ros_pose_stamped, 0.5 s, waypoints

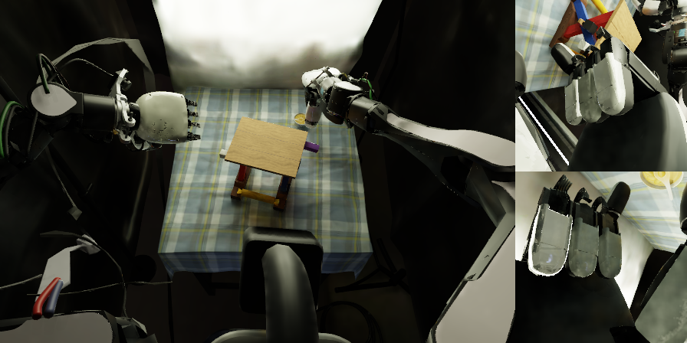R 583 -105 56, -3 55 -84, -100 3 6, 50, tips 44 110 69, 46 34 75, 24 75 6, 38 73 -9, 50 73 -26. L 392 222 181, -11 -3 -99, 24 -97 0, 28, tips 38 -99 72, 39 -45 74, 23 -73 11, 38 -73 -4, 48 -73 -18. Camera -12 25 755, 50 1 -86, 3 -100 1
right_pose: {position: {x: 0.5831, y: -0.1048, z: 0.0560}, orientation: {x: -0.662, y: 0.692, z: 0.219, w: 0.185}}
right_gripper: {position: 0.0498}
right_thumb: {thumb_x: 0.0438, thumb_y: 0.1097, thumb_z: 0.0691}
right_index: {index_x: 0.0457, index_y: 0.0344, index_z: 0.0754}
right_middle: {middle_x: 0.0239, middle_y: 0.0755, middle_z: 0.0056}
right_ring: {ring_x: 0.0382, ring_y: 0.0729, ring_z: -0.0088}
right_little: {little_x: 0.0497, little_y: 0.0727, little_z: -0.0260}
left_pose: {position: {x: 0.3924, y: 0.2216, z: 0.1807}, orientation: {x: 0.991, y: 0.122, z: -0.054, w: 0.007}}
left_gripper: {position: 0.0277}
left_thumb: {thumb_x: 0.0380, thumb_y: -0.0990, thumb_z: 0.0720}
left_index: {index_x: 0.0388, index_y: -0.0446, index_z: 0.0743}
left_middle: {middle_x: 0.0229, middle_y: -0.0727, middle_z: 0.0112}
left_ring: {ring_x: 0.0382, ring_y: -0.0726, ring_z: -0.0035}
left_little: {little_x: 0.0476, little_y: -0.0731, little_z: -0.0183}

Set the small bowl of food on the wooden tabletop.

right_pose: {position: {x: 0.5926, y: -0.1025, z: 0.0445}, orientation: {x: -0.682, y: 0.681, z: 0.189, w: 0.190}}
right_gripper: {position: 0.0564}
right_thumb: {thumb_x: 0.0440, thumb_y: 0.1085, thumb_z: 0.0690}
right_index: {index_x: 0.0458, index_y: 0.0357, index_z: 0.0752}
right_little: {little_x: 0.0496, little_y: 0.0727, little_z: -0.0260}
left_pose: {position: {x: 0.3928, y: 0.2212, z: 0.1810}, orientation: {x: 0.991, y: 0.122, z: -0.053, w: 0.008}}
left_gripper: {position: 0.0331}
left_thumb: {thumb_x: 0.0381, thumb_y: -0.0980, thumb_z: 0.0718}
left_index: {index_x: 0.0389, index_y: -0.0457, index_z: 0.0739}
left_middle: {middle_x: 0.0230, middle_y: -0.0727, middle_z: 0.0113}
